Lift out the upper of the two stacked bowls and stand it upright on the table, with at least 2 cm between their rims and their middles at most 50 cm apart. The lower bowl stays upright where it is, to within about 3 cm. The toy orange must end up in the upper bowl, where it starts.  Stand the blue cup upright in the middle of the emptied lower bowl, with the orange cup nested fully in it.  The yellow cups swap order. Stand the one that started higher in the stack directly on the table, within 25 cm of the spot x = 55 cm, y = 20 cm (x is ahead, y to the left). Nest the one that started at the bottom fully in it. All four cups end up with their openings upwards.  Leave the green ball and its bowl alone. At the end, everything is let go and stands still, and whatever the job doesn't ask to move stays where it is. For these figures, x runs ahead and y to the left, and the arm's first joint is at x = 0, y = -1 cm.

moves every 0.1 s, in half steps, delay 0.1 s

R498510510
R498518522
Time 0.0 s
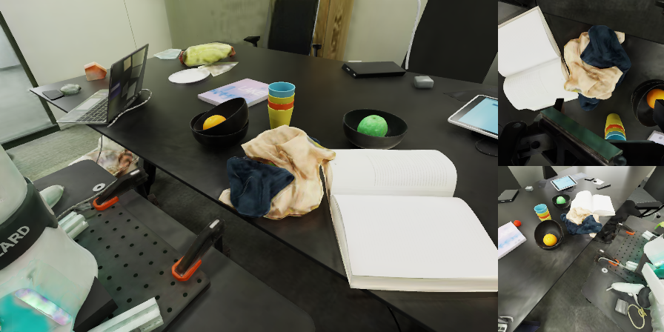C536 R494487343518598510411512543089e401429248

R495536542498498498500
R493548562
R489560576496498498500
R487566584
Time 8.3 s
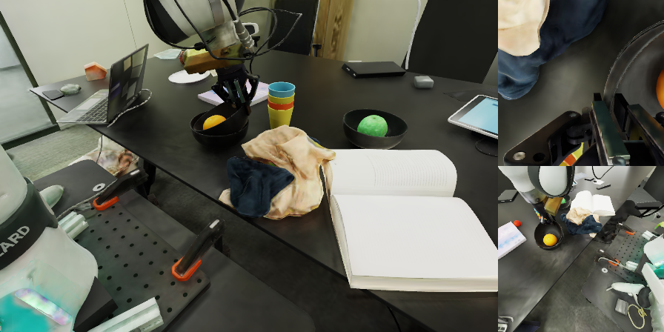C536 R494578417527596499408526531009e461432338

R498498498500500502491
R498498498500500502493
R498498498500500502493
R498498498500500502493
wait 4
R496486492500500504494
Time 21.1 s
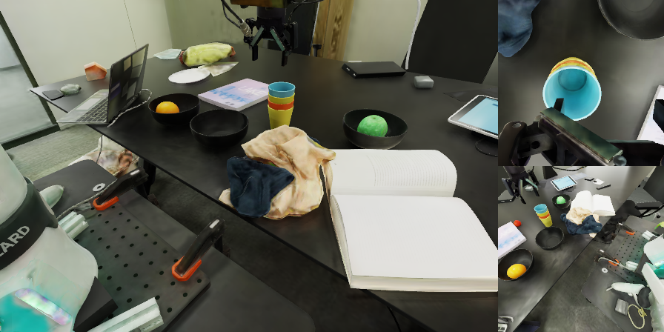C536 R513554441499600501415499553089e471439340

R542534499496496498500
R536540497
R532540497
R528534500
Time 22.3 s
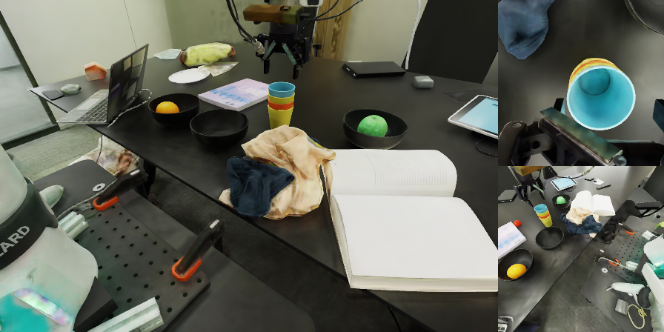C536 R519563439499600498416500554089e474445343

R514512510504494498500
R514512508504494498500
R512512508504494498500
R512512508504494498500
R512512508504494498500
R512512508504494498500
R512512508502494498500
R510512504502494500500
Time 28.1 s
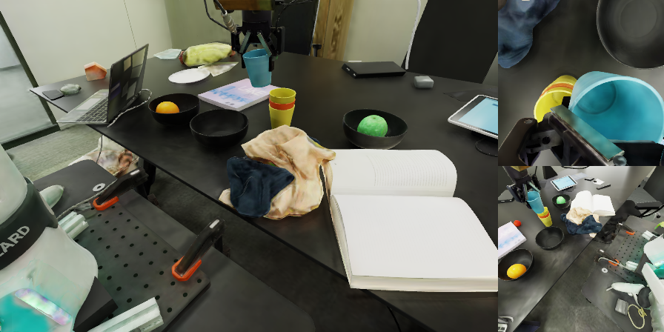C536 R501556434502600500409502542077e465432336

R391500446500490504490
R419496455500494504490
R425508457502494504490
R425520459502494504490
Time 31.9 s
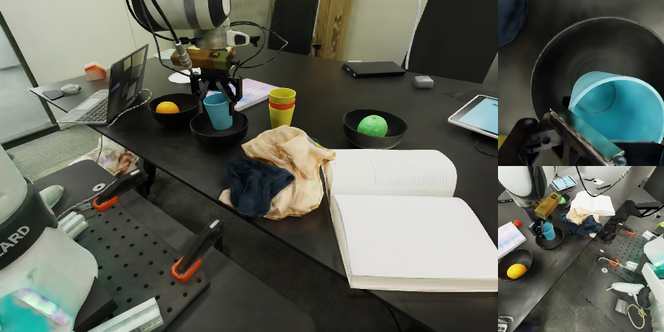C536 R475582423500600500405500532077e462434341

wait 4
R498506500500500502490
R498510500498500504490
R498516500498500506490
R496520500498500510490
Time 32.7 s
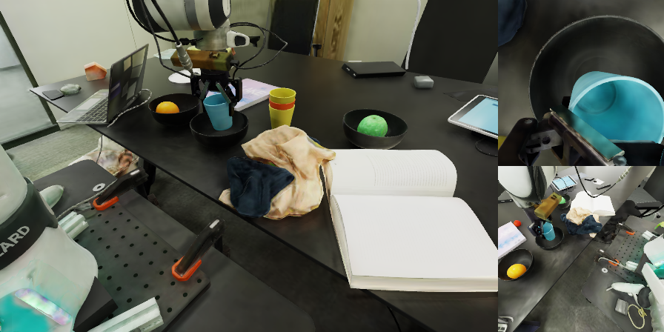C536 R474583423499600500405500532077e462435341

R496520500498500512490
R496520498498500512490
R494518500498498514490
R490516500498498516490
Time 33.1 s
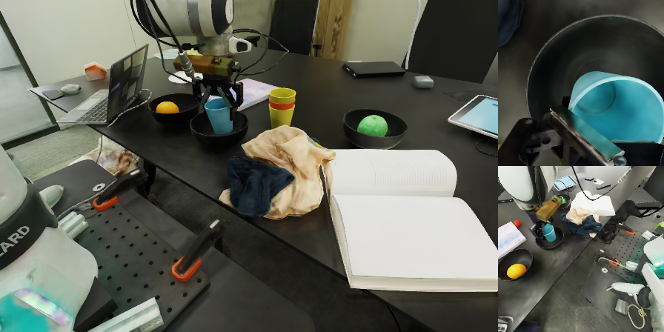C536 R475586423498600499406498533077e464437343

R488516502496498516490
R488514500496496516490
R488516500496496516490
R488516498496496516490
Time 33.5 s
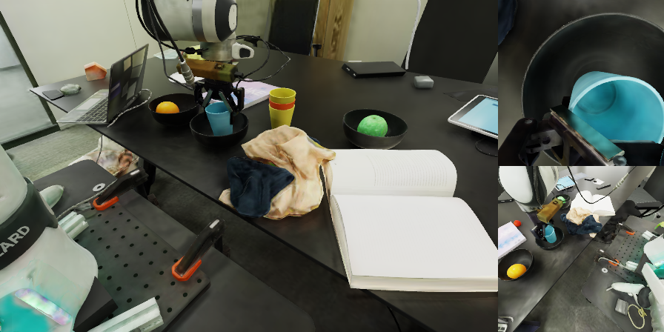C536 R475589423494600498406495534077e466440344

R490510498498496514490
R492510498498496512490
R492510498498496510490
R490506498498496508490
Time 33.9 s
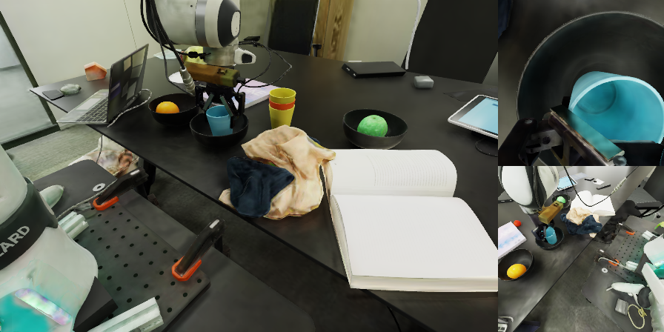C536 R474592423491600497406493533077e468442345

R490506498498496508490
R492508498500496508490
R492510500500496508490
R492512500500496508490
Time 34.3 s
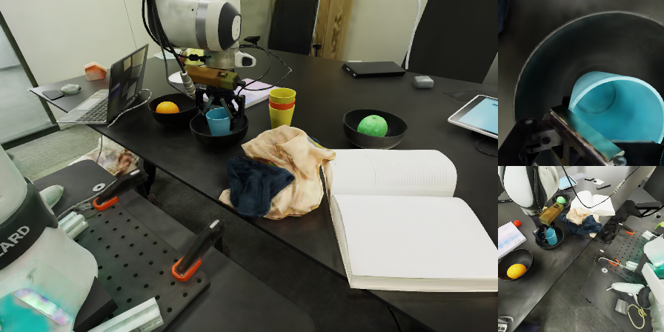C536 R474593423491600497406492533077e469443345

R494514500500496506490
R492520500500496506490
R492524500500498506490
R492530500500496506490
R500500500500500500490
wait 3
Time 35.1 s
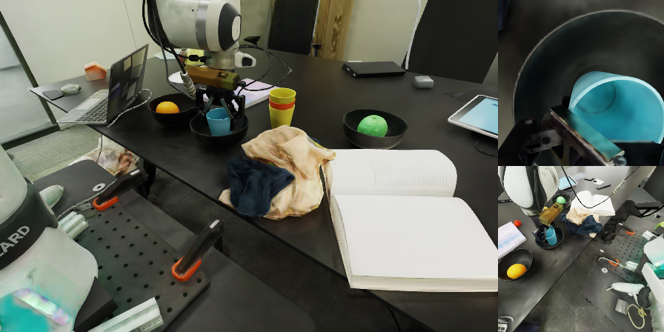C536 R474593423491600497406493533077e469444345

hold
hold
hold
R500500496500500502514
R500500496500500502512
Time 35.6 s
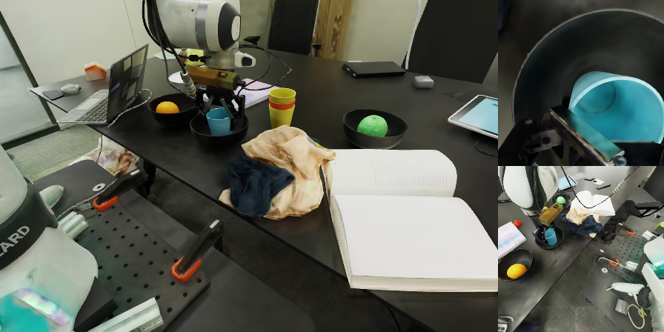C536 R474593423491600497406493533077e468444346

R500500496500500502512
R498500498500500502506
R496500498
R496500498
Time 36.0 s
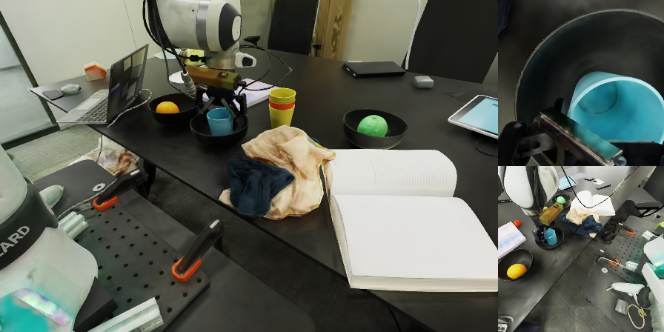C536 R475593423491600496406493533089e468444346

R496500498
R496498498
R496498500
R496498500
R496498500
R498486500
R500472500
R502448500
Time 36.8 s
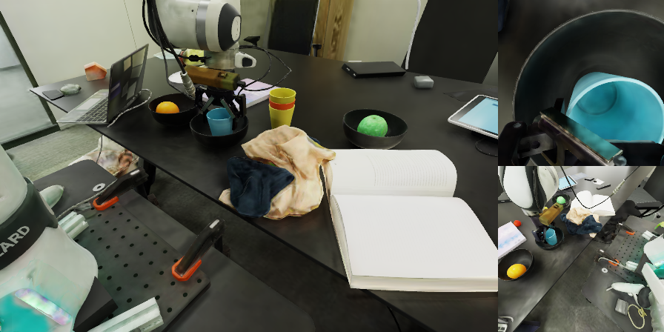C536 R474593423491600497406493534089e468443346

R506424500
R510396498
R514378494
R528370496
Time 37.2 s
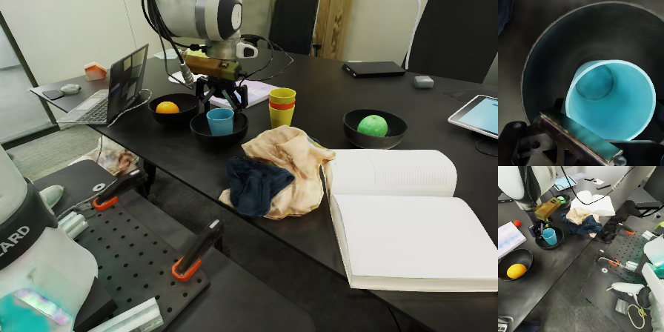C536 R476584426491600498406493534089e466439342

R542370497
R566386505498504500500
R582400515498510498500
R590430521498512496500
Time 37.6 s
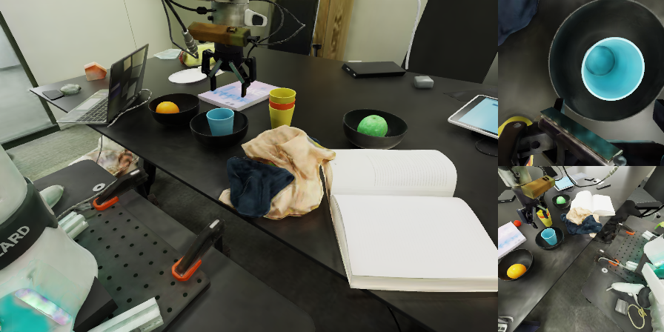C536 R485567428493600499407494537089e465433337

R592454523498512496500
R586472523498512498500
R586486527498512498500
R588496531498512498500
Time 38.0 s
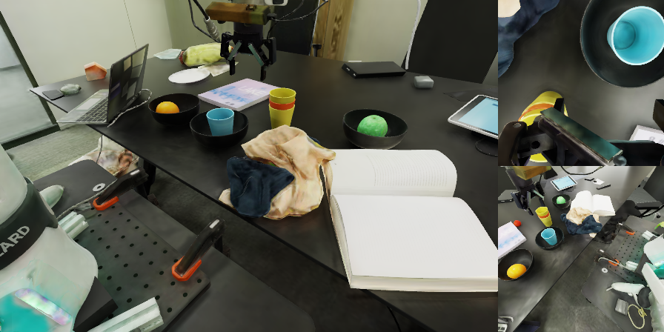C536 R497560432496600500409496542089e466433336

R591500533496512498500
R593508535496514498500
R589510535496514498500
R580514531496512496500
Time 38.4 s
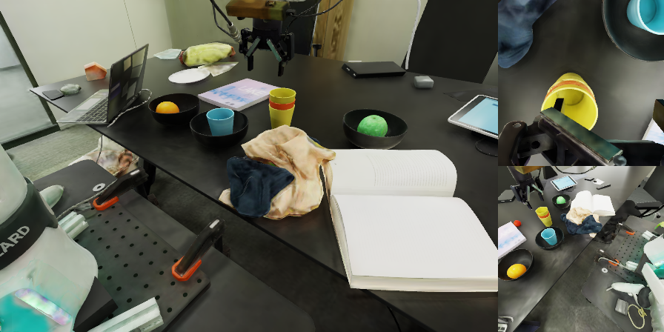C536 R509560436498600501412498547089e469437339

R556512521496510498500
R542522515496508498500
R530526510496506498500
R528530506494504498500
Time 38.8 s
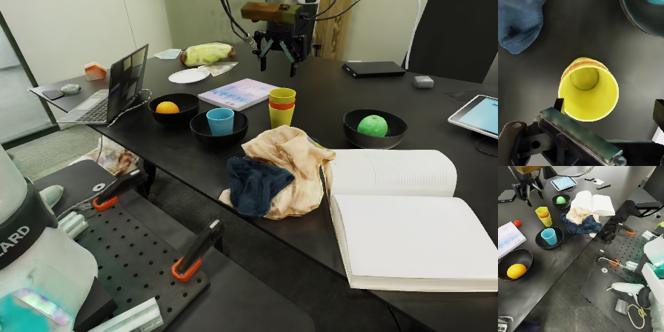C536 R517562440498600502414498550089e472443342

R526528504494504498500
R524524504496504496500
R522520500496502496500
R518518500496502496500
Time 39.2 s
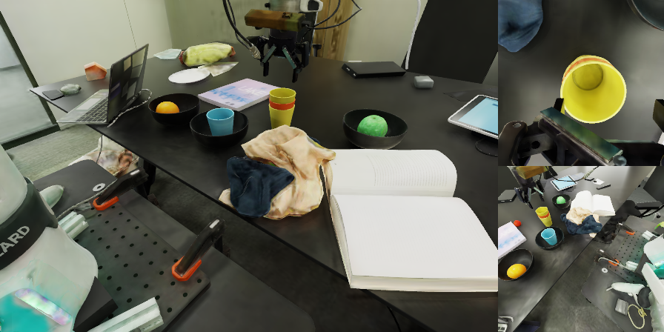C536 R519566441498600502414497551089e474446344

R518518500496502496500
R516520500496502496500
R516518498
R516512498
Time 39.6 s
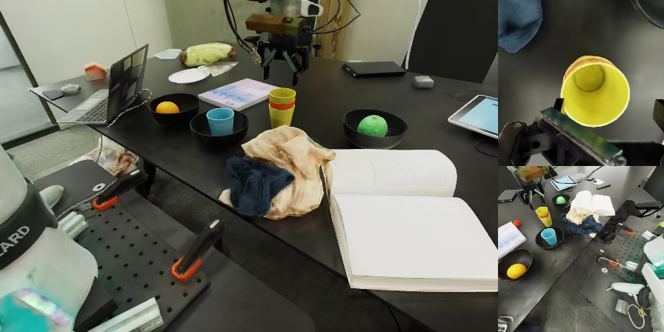C536 R519568441498600501414497551089e474448345

R516508498
R516502500
R516502498
R516502498
R516502498
R516502498
R516502498
R516502498
R516502498
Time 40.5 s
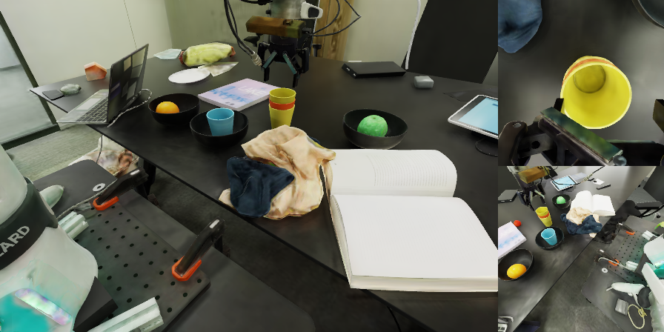C536 R519569441498600501414498551089e475449346

R512502498
R508502498
R504502498
hold
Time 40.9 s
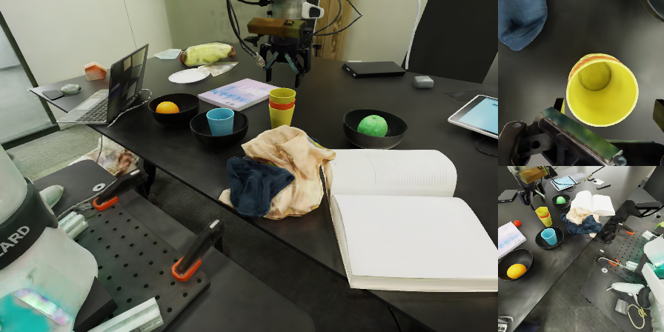C536 R521570441500600500414499552089e475449346

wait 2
R500498496
R500498496
R498498496
R498498496
R498498496
R498498496
R498498496
R498498496
R498498496
R500510496
R500524496
R500538496
R502548496
